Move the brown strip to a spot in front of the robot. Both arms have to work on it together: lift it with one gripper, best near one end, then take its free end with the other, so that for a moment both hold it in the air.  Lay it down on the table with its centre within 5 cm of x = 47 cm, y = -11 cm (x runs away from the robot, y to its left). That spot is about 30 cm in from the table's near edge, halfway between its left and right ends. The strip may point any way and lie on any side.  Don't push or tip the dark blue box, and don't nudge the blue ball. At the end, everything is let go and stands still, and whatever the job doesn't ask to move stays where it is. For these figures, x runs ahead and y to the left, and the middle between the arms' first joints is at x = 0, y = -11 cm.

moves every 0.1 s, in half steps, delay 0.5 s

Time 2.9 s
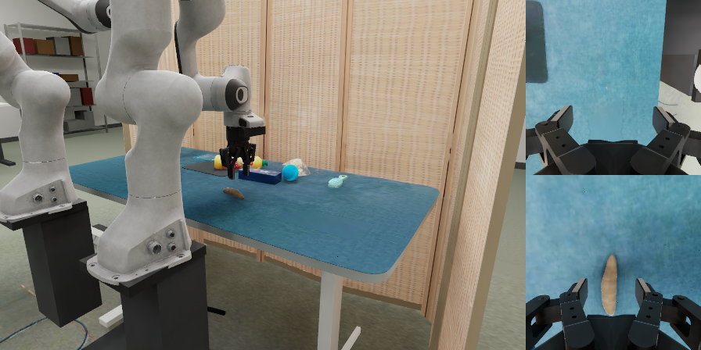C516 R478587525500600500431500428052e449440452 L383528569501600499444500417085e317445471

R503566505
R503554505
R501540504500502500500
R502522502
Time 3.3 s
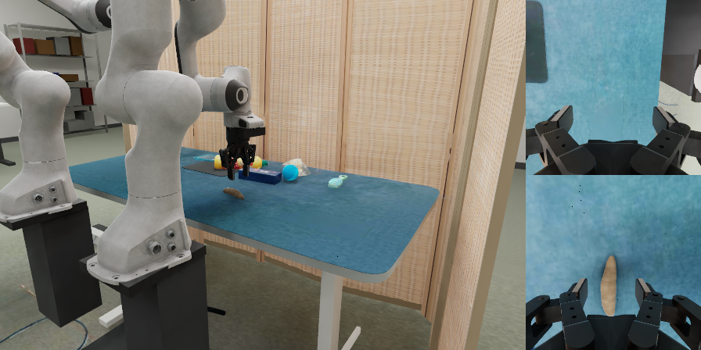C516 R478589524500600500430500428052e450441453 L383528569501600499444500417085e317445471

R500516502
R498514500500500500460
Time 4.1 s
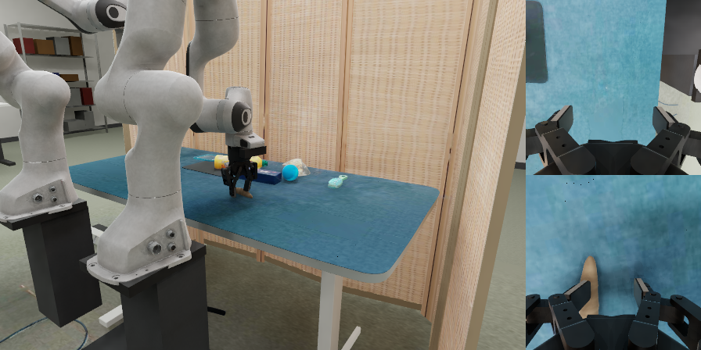C516 R479602525500600500429500429045e458447465 L383528569501600499444500417085e317445471

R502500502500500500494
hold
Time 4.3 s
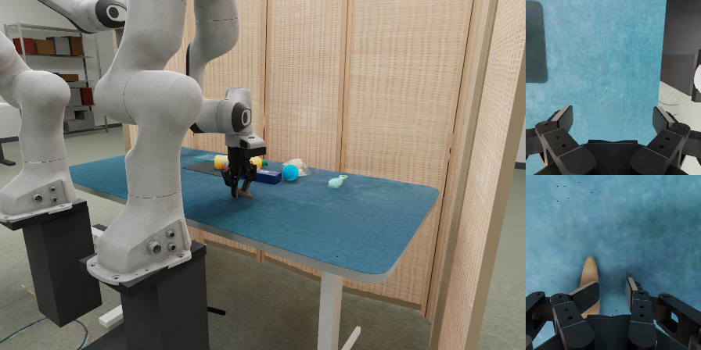C516 R478603525500600500429500429028e458447466 L383528569501600499444500417085e317445471

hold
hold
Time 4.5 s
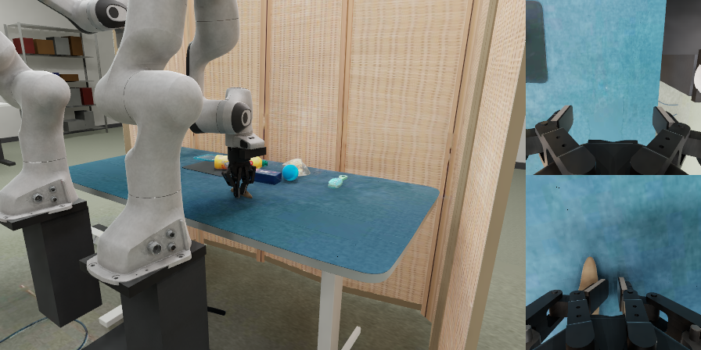C516 R478603525500600500430499429010e459447466 L383528569501600499444500417085e317445471

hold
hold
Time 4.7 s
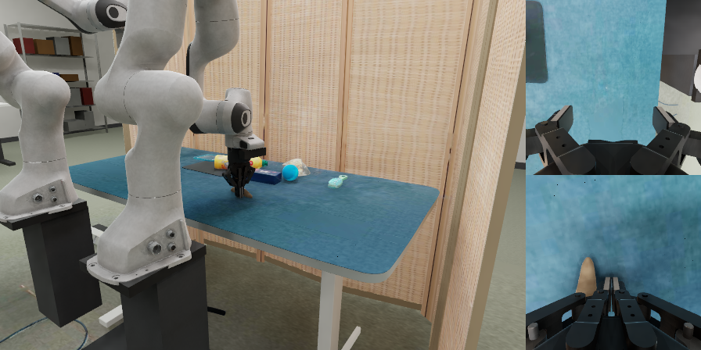C516 R478603525500600500430499429001e459447466 L383528569501600499444500417085e317445471

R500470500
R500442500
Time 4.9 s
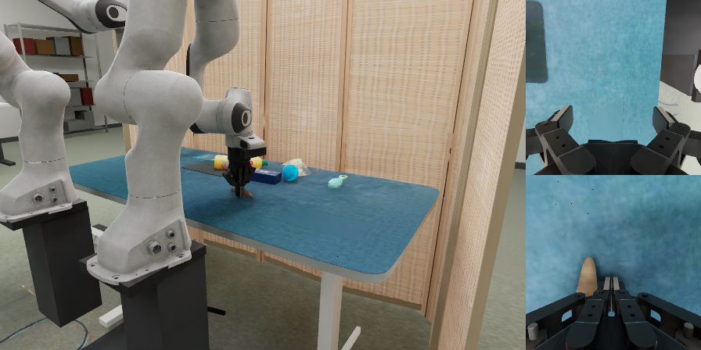C516 R478603525500600500430500429001e459447466 L383528569501600499444500417085e317445471

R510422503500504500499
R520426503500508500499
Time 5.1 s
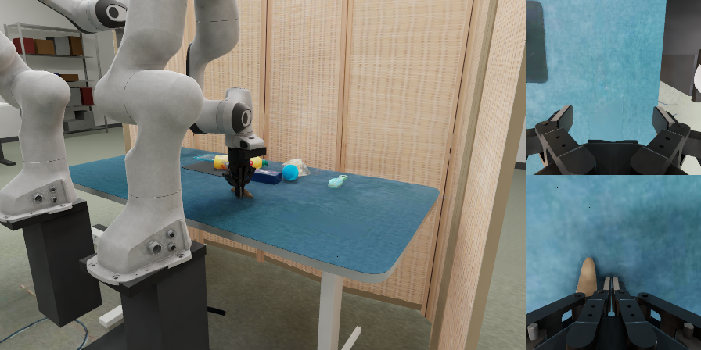C516 R478603525500600500430499429001e459447466 L383528569501600499444500417085e317445471

R531462511500508500540
R534486515500506500540
R521502509500504500540
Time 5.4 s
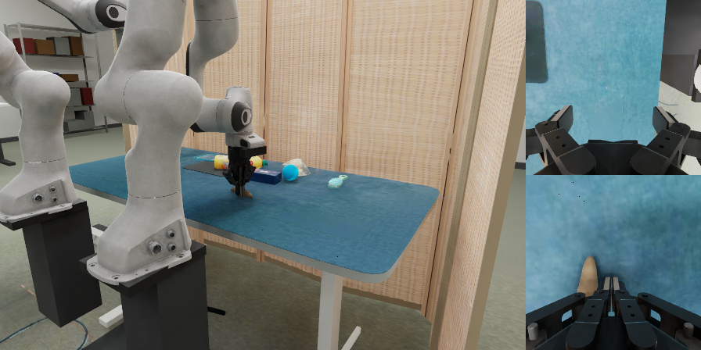C516 R478600525500600500429499429001e457446463 L383528569501600499444500417085e317445471

R508502501500500500540
R498498498500498500532
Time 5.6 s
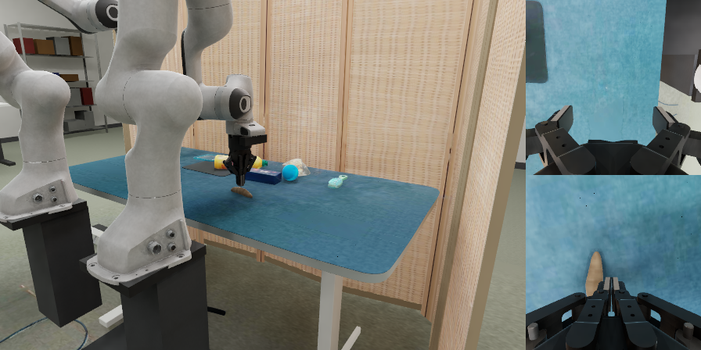C516 R480592526500600500428500431001e453442457 L383528569501600499444500417085e317445471

R498498498500500500524
R500498498500500500516
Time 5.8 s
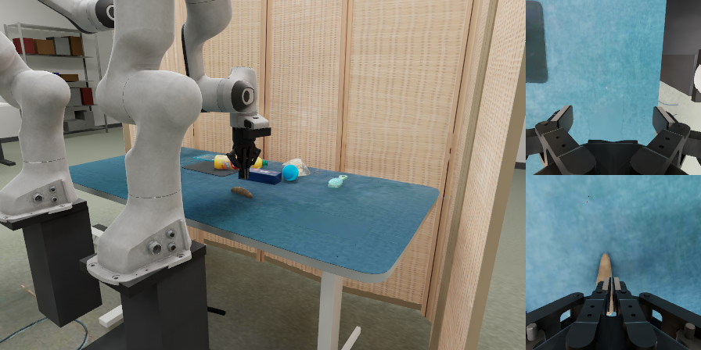C516 R482588527500600500426500432004e452441454 L383528569501600499444500417085e317445471

R500498498500500500508
hold
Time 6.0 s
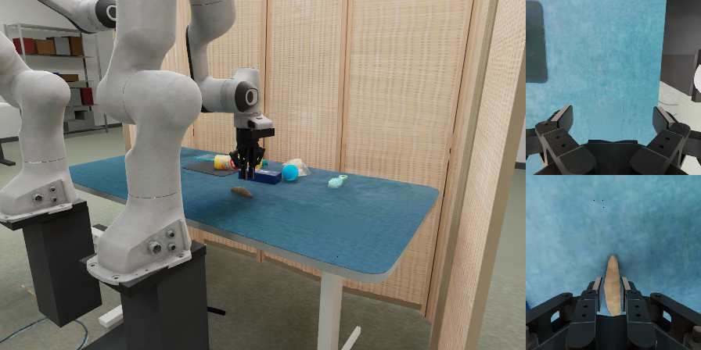C516 R485589528500600500425500434024e454442456 L383528569501600499444500417085e317445471

hold
hold
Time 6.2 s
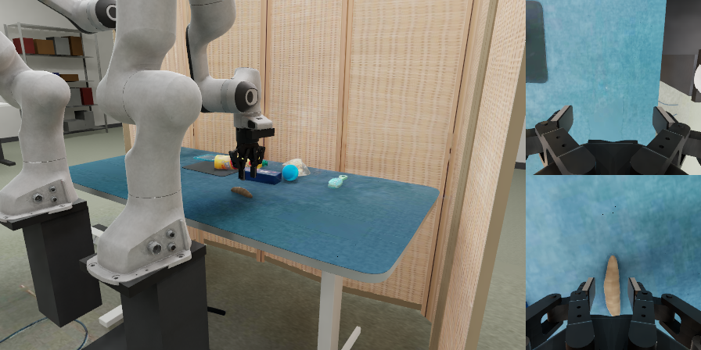C516 R485589528500600500425500433041e454442456 L383528569501600499444500417085e317445471

hold
R500516500500498500500
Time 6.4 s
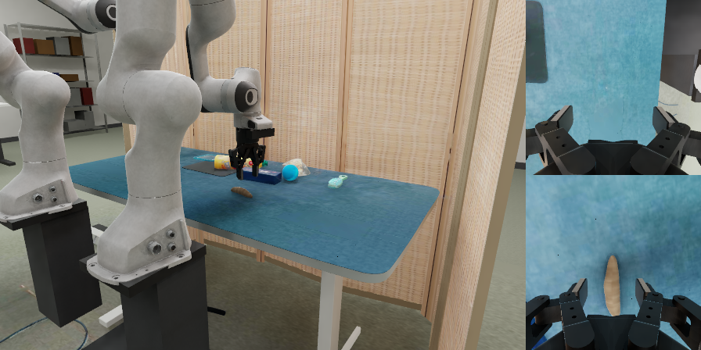C516 R485588528500600500425500433053e453442456 L383528569501600499444500417085e317445471

R498534500500496500500
R500554502500492498500
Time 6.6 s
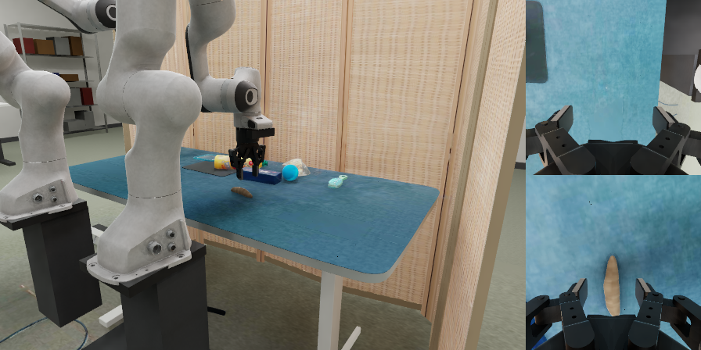C516 R485588528500600500425500433053e453442456 L383528569501600499444500417085e317445471

R502562502500490498500
R504550503500492498500
R503538505
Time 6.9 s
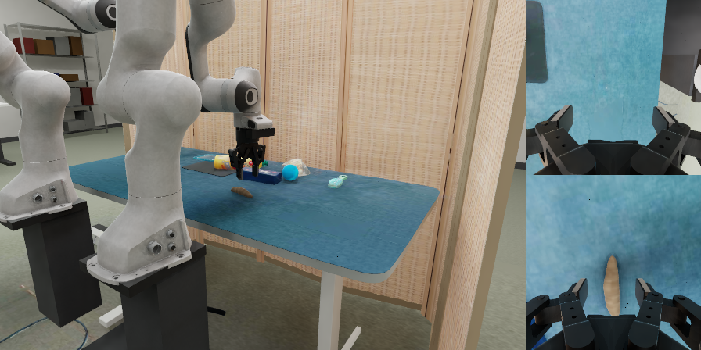C516 R485588528500600500426500433053e454442456 L383528569501600499444500417085e317445471

R503522505
R501514504
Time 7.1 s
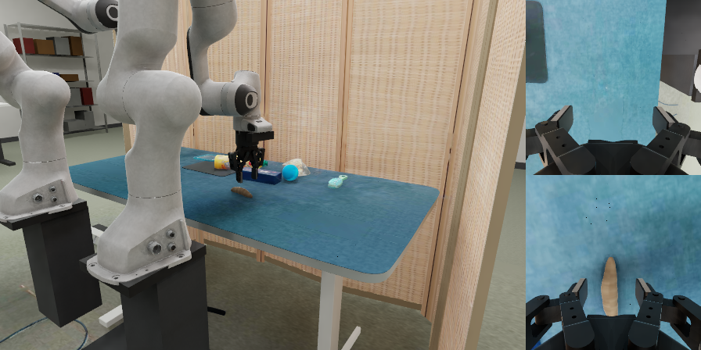C516 R484592527499600500427499431053e455443458 L383528569501600499444500417085e317445471

R501508504500498500460
R502506502500498500460
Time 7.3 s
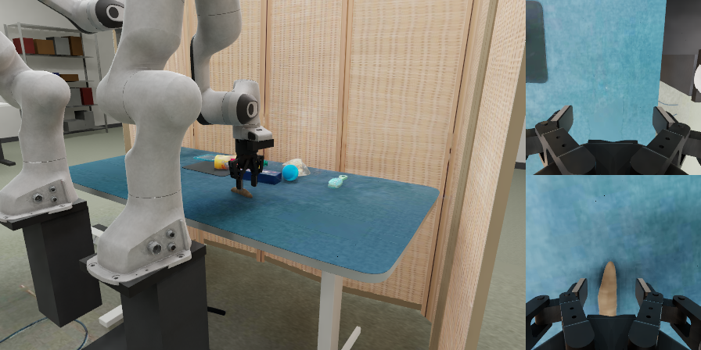C516 R484599527500600500430500429053e459446463 L383528569501600499444500417085e317445471

R502506502500500500460
R502504502500500500460
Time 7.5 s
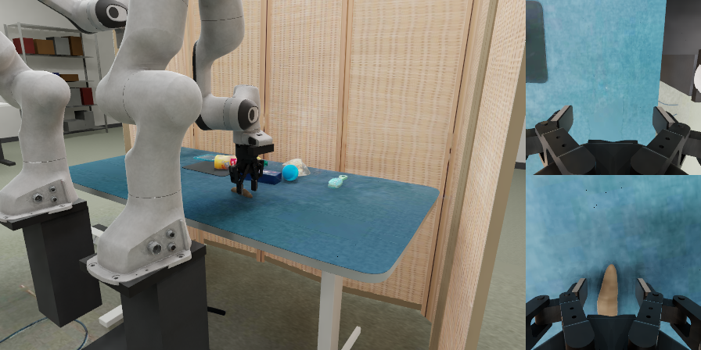C516 R484602527500600500430500428053e460448465 L383528569501600499444500417085e317445471

R504502503500500498467
R502502502500500500476
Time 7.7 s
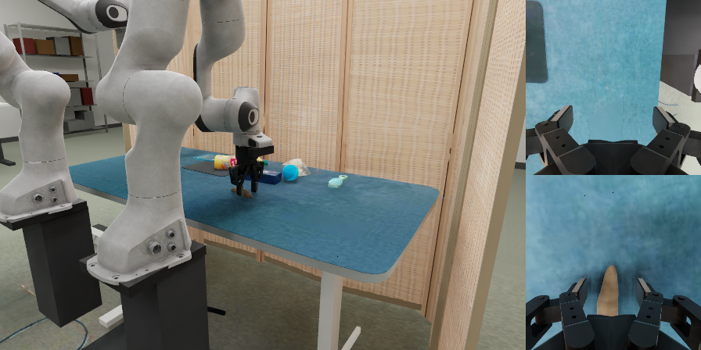C516 R484603528500600500431500428051e461448466 L383528569501600499444500417085e317445471

R502504500500500500485
R502504500500500500485
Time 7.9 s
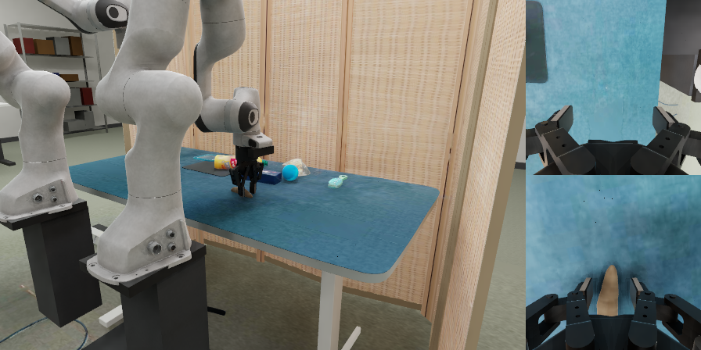C516 R484603528500600500431500428037e461448467 L383528569501600499444500417085e317445471

R500502500500500500485
R500480502 L519514505495500493468
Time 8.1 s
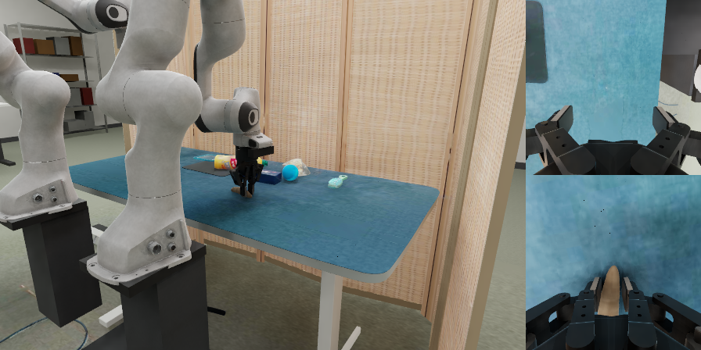C516 R484603528500600500431500428020e461448467 L383528569501600499444500417085e317445471

R500460502 L539528512492500487468
R495428503 L567552522485500479471
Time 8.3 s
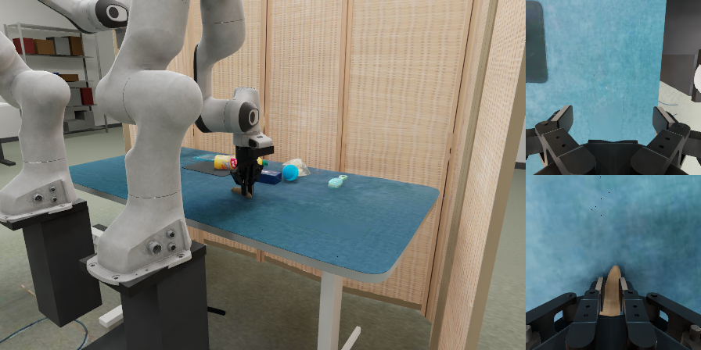C516 R485603528500600500431500428015e461448467 L383528569501600499444500417085e317445471

R491410503500496500490 L583562527484500475480
R475410520500492500490 L599570527480498469490
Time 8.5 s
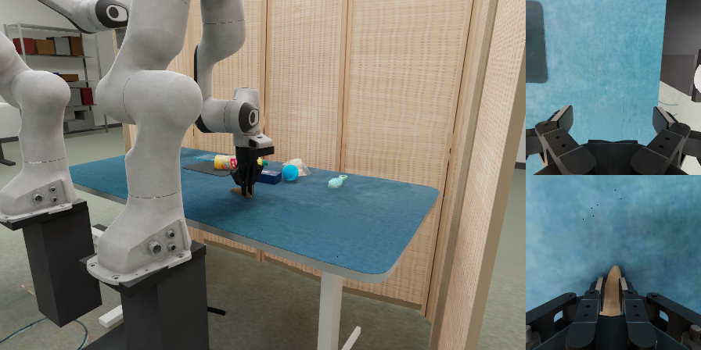C516 R485603528500600500431500428015e461448467 L383528569501600499444500417085e317445471

R462420539498490502490 L603574526479498466500
R442458564498490502490 L604578520477500466500
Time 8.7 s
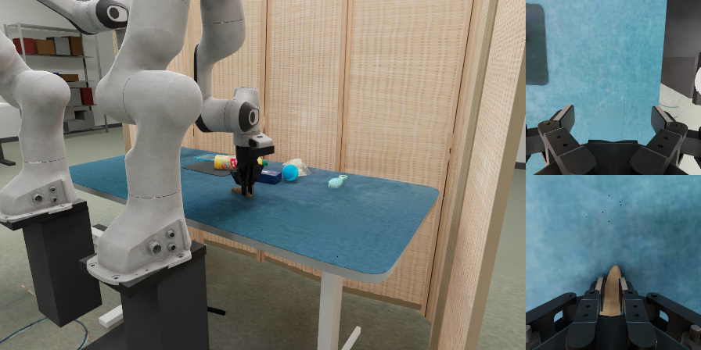C516 R485601528500600500431500428015e460448466 L385529570504600497444500417077e317444473

R436486577500490502490 L604578518479500466500
R431512579500490500490 L606578510479498464500
